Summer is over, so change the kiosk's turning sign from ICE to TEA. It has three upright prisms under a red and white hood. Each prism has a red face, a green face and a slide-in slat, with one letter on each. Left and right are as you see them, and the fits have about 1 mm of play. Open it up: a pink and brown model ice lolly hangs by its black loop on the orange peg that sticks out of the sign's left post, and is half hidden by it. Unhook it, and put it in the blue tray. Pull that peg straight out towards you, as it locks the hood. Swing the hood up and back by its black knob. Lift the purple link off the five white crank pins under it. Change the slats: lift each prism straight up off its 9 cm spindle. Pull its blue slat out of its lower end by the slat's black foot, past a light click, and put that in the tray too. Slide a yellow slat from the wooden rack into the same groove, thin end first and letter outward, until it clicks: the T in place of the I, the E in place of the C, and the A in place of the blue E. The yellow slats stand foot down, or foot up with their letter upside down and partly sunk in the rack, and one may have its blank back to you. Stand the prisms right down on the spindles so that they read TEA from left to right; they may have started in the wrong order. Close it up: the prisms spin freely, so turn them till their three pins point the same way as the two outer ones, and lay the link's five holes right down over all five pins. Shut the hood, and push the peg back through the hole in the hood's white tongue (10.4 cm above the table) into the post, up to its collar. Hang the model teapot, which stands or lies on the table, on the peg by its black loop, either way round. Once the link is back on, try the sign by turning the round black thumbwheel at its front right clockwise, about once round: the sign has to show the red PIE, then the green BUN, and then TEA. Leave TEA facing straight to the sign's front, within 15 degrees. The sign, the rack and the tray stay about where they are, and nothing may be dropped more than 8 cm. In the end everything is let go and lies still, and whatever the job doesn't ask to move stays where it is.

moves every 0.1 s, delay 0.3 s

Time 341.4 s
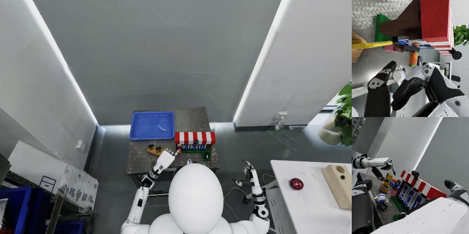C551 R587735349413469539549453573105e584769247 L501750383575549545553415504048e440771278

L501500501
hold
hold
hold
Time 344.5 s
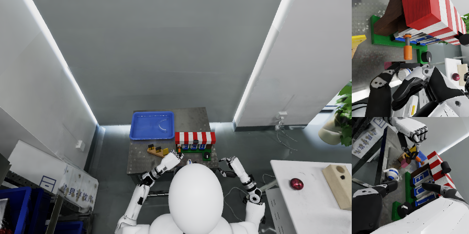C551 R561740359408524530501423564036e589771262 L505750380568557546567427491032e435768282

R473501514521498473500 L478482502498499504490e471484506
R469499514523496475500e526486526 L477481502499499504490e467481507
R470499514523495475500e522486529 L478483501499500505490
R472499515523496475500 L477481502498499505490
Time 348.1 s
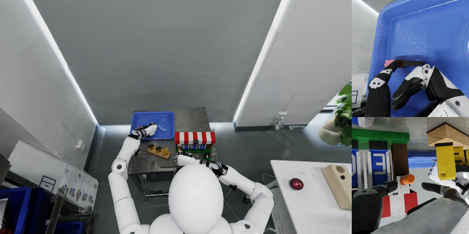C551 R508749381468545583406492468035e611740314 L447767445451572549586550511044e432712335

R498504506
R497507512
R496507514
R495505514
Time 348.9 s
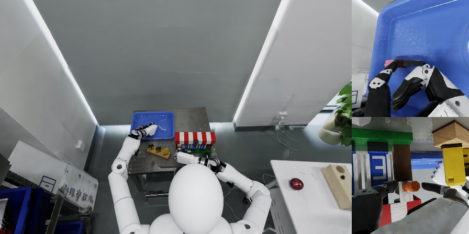C551 R507752387469546583405492469034e608740316 L447767445451572549586550511044e432712335

R499501499500500500491
R499501499500500500490
R499500499500500500490
R500500499
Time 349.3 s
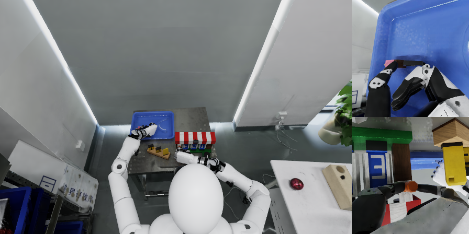C551 R507751388469545583405492469014e607740317 L447767445451572549586550511044e432712335

R500500499
hold
R500500500
R499500491 L501489500500501500500
R498499482500499500490 L502479500
R498499475 L507476495502502498500
R499499472 L511480490502502497500
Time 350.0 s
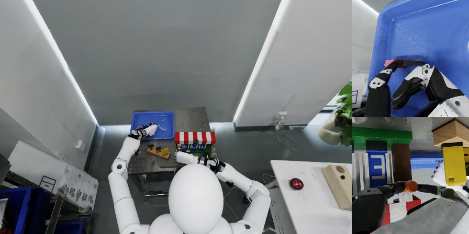C551 R506751387469545584405493469014e608740316 L447767445451572549586551511044e432711335

R496503479498499500490 L518477478502501493500
R495509488 L526470471504501490500
R486519494495501500490 L532465464504501487500
R477528495491501501490 L536465460503501486500
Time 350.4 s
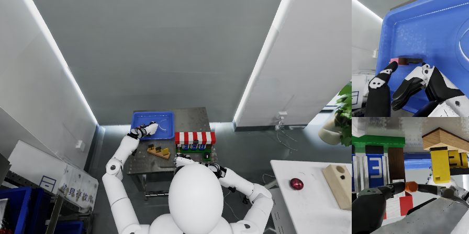C551 R505751378468545583406492468014e609742313 L451759441454573551587548510044e425708332

R477530497490501501490 L541463460502501485500
R480527499492500500490 L542463461500501485500
R489528500494500500490 L543464460498501486500
R496529499495501500490 L543464459498501487500
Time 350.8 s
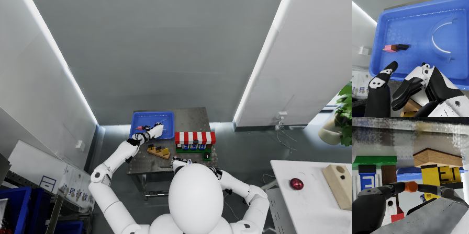C551 R500760375469553579405490470014e605745313 L465744427469578555595530511044e412706324

R500525500497501500490 L543464457497501489500
R499519500 L542465455496502490500
R500509501500500501522 L544467455496503492500
R500503500500500501522 L545470456495503493500
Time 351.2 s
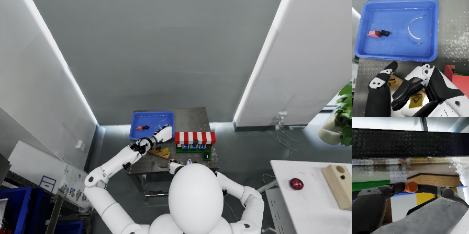C551 R496771374470559575405488471014e601749313 L483731411485584552599511510044e409704321

R500501501500500500514 L546478461494503494500
R501500501500500500505 L543485468494502495500e523501518
L542496476494503497500e527505520
L542503482494504497500
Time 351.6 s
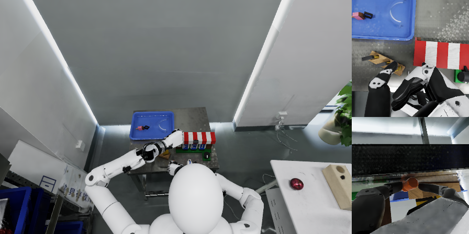C551 R496774374469559575405487471024e600751311 L500719393496589545600501508044e411702324

L542513491493503498500
L543520497493503499500
L538522500494504501500
L532520502496504501500
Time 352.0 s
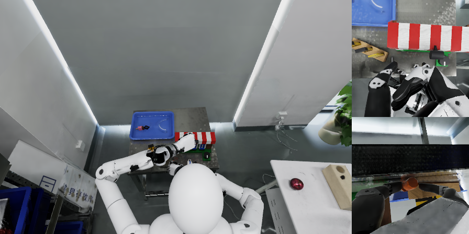C551 R496774374468559574405487470025e600751311 L517718385502593537600497504044e422702331

L517511502498502500500
L506505500
hold
hold
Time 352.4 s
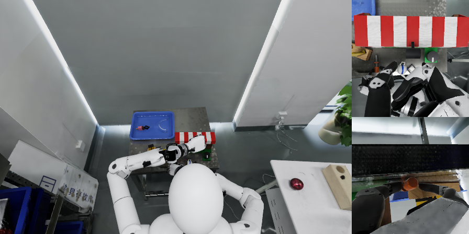C551 R496774374468559574405487470025e600751311 L530725386503595531600497500044e432705336

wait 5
L501506505
L501511510
L500515512
L500513513
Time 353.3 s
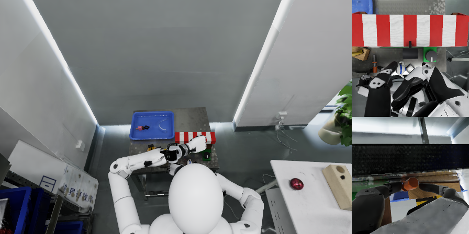C551 R496774374468559575405487470025e600751311 L531726386503595530600497500044e434706337

L500508508499500500492
L499503502499500500492
L500501500499500500460
L500501500500500500460
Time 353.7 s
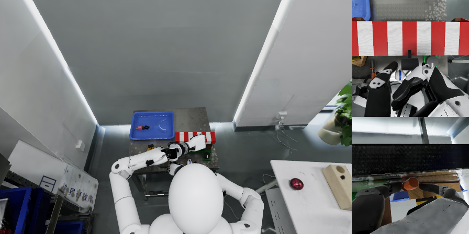C551 R496774374469559575405487470025e600751311 L531731391503595530600497500044e434708337

L500500500500500500476
L500500500500500500476
L500500500500500500476
hold
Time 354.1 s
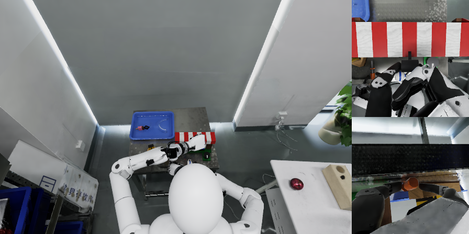C551 R496774374469559575405487470025e600751311 L531731391503595530600497499030e435707337

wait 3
L499489507502499500490
L499478515504499500490
L499472525507499500490
L498472531508499500490
L498479536507498500490
L498483540507498500490
L498491542508499500490
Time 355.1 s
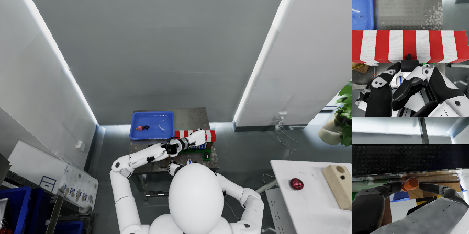C551 R496774374469559575405487470025e600751311 L531724398503593536600497499030e436704338

L498497542508499501490
L498505541507499501490
L498510540507499501490
L499512532506500501490
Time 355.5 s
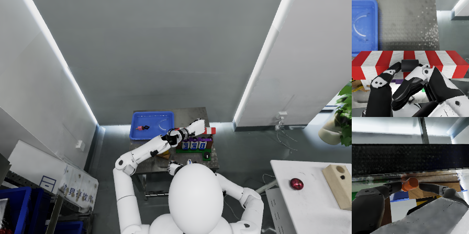C551 R496774374469559575405487470025e600751311 L531718413503589546600496499030e441701339

L499512524505500500490
L500511516504500500490
L500511513503500500490
L500510511503500500490
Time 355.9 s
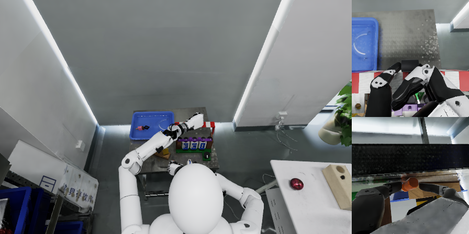C551 R496774374469559575405487470025e600751311 L531721428503584554600497499030e447702341

L500509510
L500505505501500500526
L500502501501500500526
L500500500501500500520
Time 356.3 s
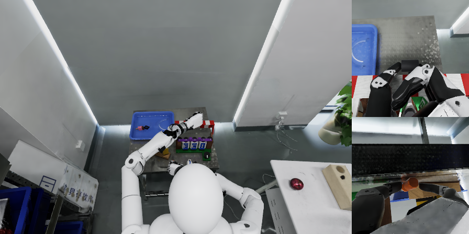C551 R496774374469559575405487470025e600751311 L531724433503581558600497498030e450704341

L500500500500500500505
hold
hold
R498484500501500501518 L501495490501501500500
